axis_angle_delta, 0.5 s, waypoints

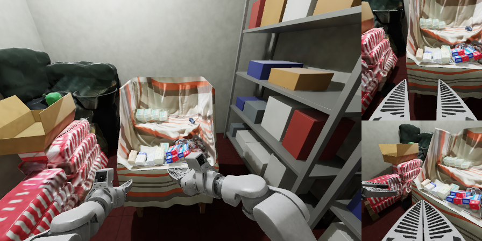R 478 72 103, 62 66 -42, 73 -69 0, 0. L 468 283 42, 82 12 -56, 14 -99 -1, 73. Base. Camera 37 27 566, 89 0 -46, 0 -100 0

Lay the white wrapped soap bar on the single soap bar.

right rotation: -0.67 0.23 -0.71 0.1
left position: 0.0 0.0 0.0; rotation: 0.14 0.34 -0.93 0.1; gripper: 7.2
base: 2.4 -0.5 -0.4
